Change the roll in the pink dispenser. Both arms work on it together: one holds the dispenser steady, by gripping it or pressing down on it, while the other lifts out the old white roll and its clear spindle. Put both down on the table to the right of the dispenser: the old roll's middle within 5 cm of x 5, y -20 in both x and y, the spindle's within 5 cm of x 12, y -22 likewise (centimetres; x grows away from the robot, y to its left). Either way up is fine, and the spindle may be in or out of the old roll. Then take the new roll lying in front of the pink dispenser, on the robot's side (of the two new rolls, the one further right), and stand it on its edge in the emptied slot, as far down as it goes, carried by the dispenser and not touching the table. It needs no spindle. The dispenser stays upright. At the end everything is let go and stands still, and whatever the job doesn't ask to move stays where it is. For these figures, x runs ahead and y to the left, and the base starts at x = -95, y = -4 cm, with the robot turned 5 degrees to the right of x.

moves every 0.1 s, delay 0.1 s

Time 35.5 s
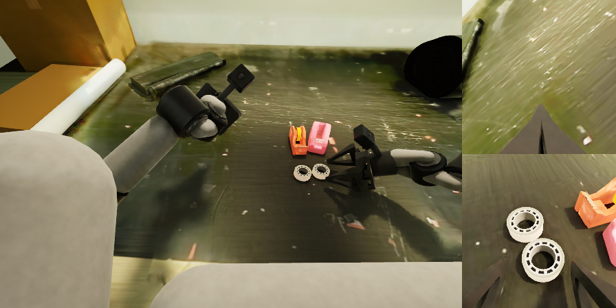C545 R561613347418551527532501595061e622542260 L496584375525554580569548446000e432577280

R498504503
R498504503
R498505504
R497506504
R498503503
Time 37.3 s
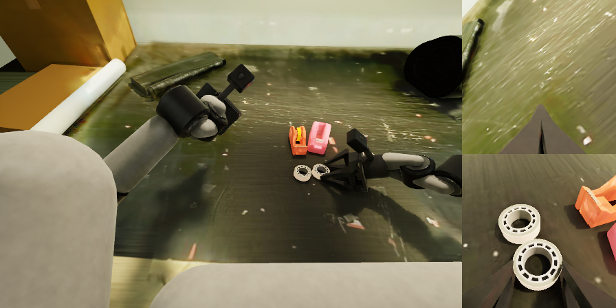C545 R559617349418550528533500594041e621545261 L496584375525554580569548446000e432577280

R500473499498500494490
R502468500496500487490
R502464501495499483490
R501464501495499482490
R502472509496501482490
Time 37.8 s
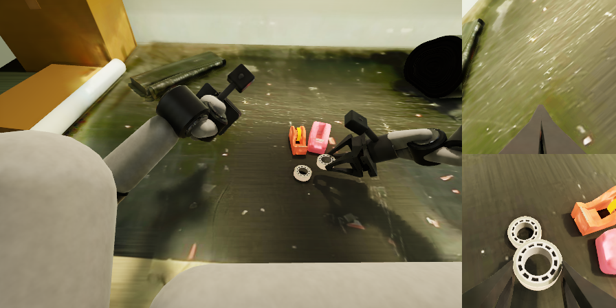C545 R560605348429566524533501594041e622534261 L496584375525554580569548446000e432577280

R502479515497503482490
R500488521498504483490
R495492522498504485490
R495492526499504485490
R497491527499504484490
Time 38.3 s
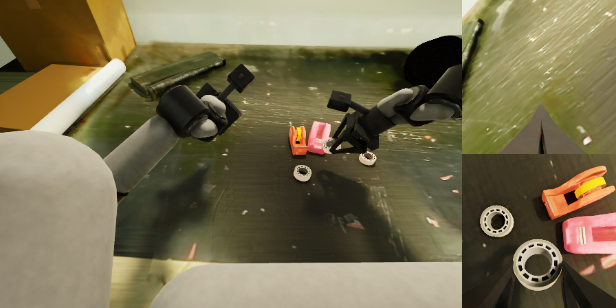C545 R564599357458587524540494591041e619537268 L496584375525554580569548446000e432577280

R497493525498505484490
R496491526498505484490
R497490527499504484490
R498490527499504483490
R498490526499505484490
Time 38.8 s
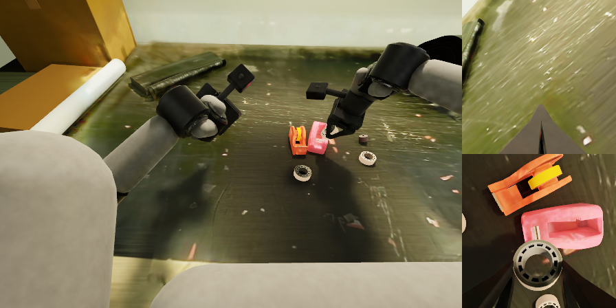C545 R567599370490597523547484587041e609540285 L496584375525554580569548446000e432577280

R496489524499504486490
R495490518500502490490
R497493513499502491490
R499497510499502491490
R499497509499502492490
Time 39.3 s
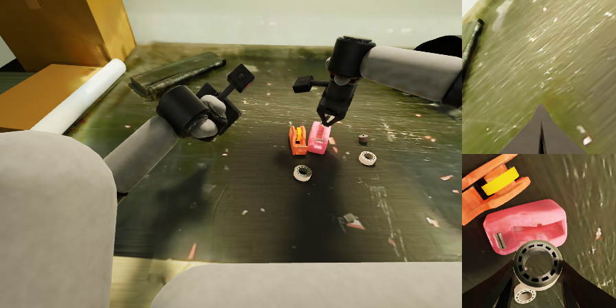C545 R568597379513597521549476584041e596534297 L496584375525554580569548446000e432577280

R497496508499501494490
R499496506499501495490
R498500503498501495490
R499504502498500494490
R498505501497499494490
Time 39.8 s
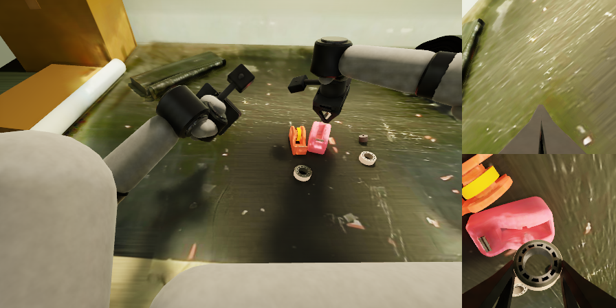C545 R568597383524595519548472583041e588531301 L496584375525554580569548446000e432577280

R498502500498499497490e489492504
R498498500
R499496501
R499498501
hold
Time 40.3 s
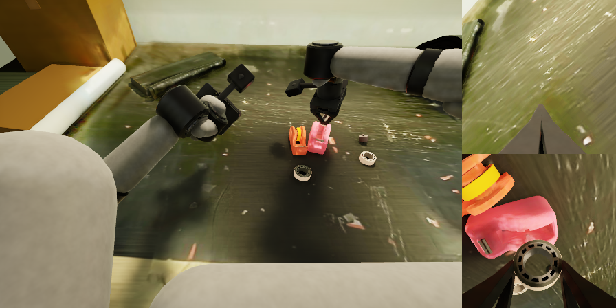C545 R568598383527595516547472584041e584530303 L496584375525554580569548446000e432577280

hold
hold
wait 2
R499502499499499497490
R498505498498498494490
R497504498498498495490
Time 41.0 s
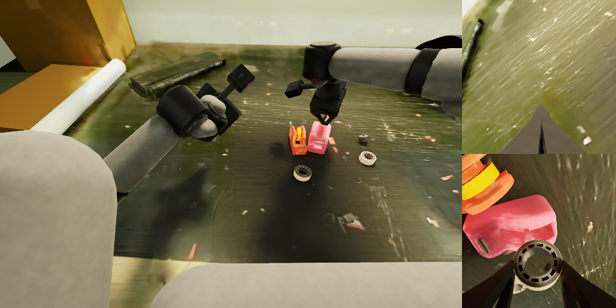C545 R568599383530594516545471584041e583529303 L496584375525554580569548446000e432577280

R498503499498500496490
R502503500498501495490
R500505499497500495490
R497505500498500496490
R497504501498501495490
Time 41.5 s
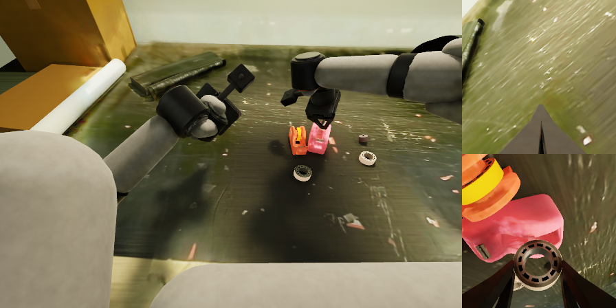C545 R568602382538591513541470586041e578529305 L496584375525554580569548446000e432577280

R497505500498501495490
R496505500498500496490
R498505500498500495490
R499506499497501495490
R497506499497501496490
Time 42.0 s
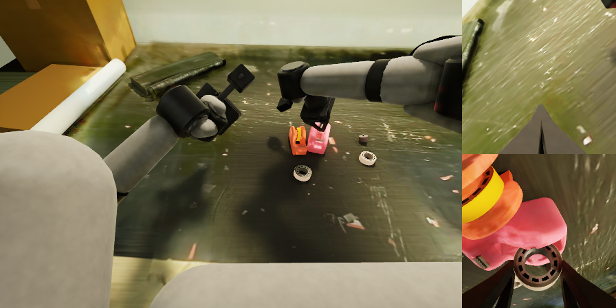C545 R568605383547588510538469587041e571531307 L496584375525554580569548446000e432577280

R497506500498500496490
R498506500498500495490
R498504499498500498490e487498502
R497503498e493497501
hold
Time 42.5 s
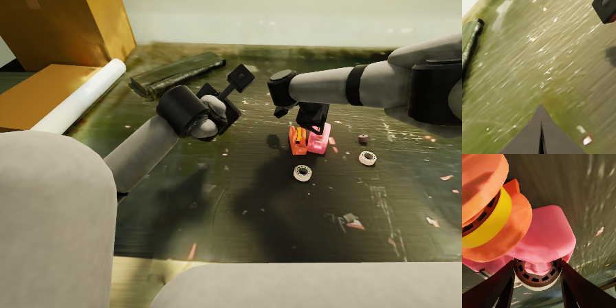C545 R567608382552585507537471588041e564532309 L496584375525554580569548446000e432577280

R501497502
R501498501
hold
hold
hold
R500498500500500500514
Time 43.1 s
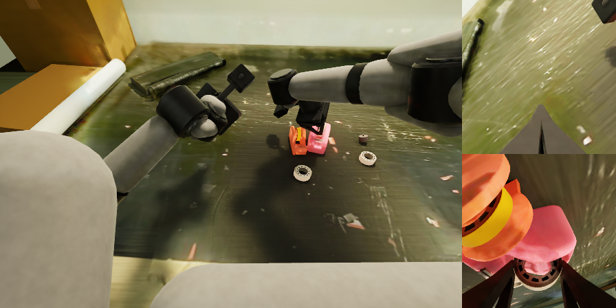C545 R567607383552585507537470588041e564531309 L496584375525554580569548446000e432577280

R500497500500500500509
R501488500500500500506
R501481500
R500468499
R503461498
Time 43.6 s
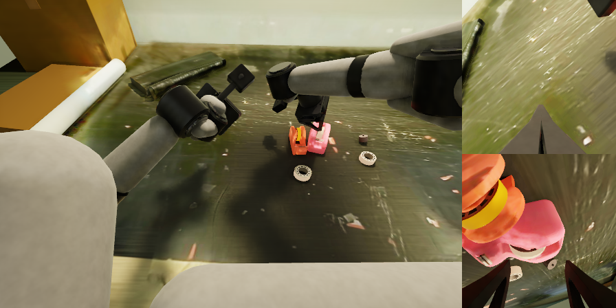C545 R565602383552585508536469588050e563527308 L496584375525554580569548446000e432577280

R504455499
R502454500
R502472499
R502490499
R502503497
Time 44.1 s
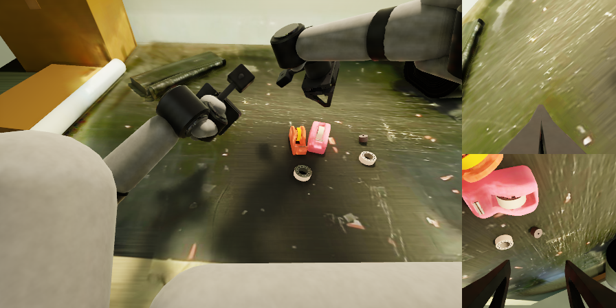C545 R566583384552585510536468588050e564516305 L496584375525554580569548446000e432577280

R501505496
R502504496
R502503497
R502502498
hold
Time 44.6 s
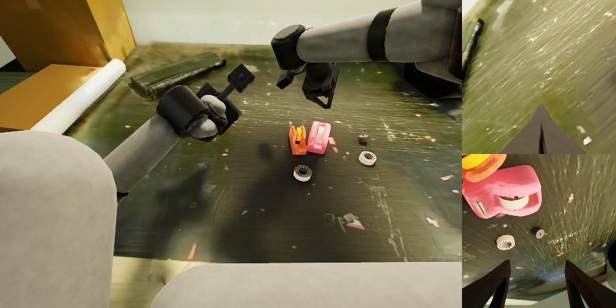C545 R566584384552585508536469588050e564516305 L496584375525554580569548446000e432577280

hold
hold
hold
hold
hold
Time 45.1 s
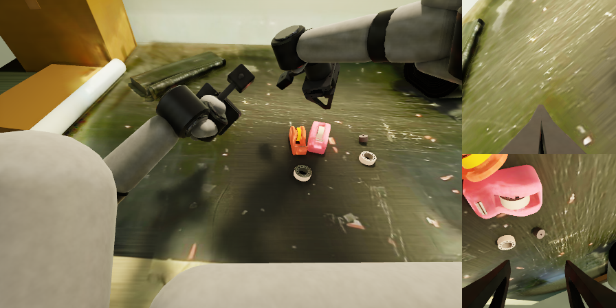C545 R566584383552585508536469588050e564516305 L496584375525554580569548446000e432577280

hold
hold
hold
hold
hold
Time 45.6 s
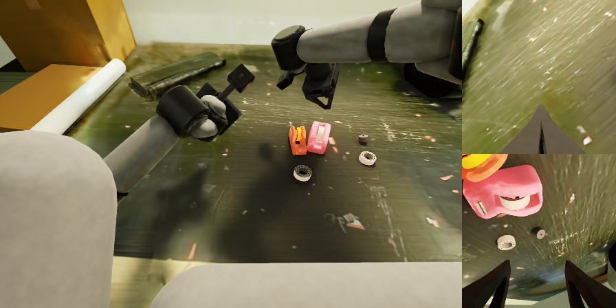C545 R566584383552585508536469588050e564516305 L496584375525554580569548446000e432577280

hold
hold
hold
hold
hold
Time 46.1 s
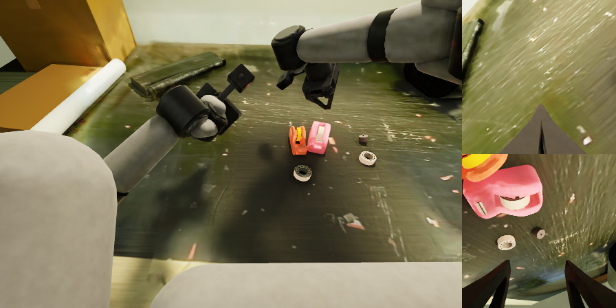C545 R566584383552585508536469588050e564516305 L496584375525554580569548446000e432577280

done
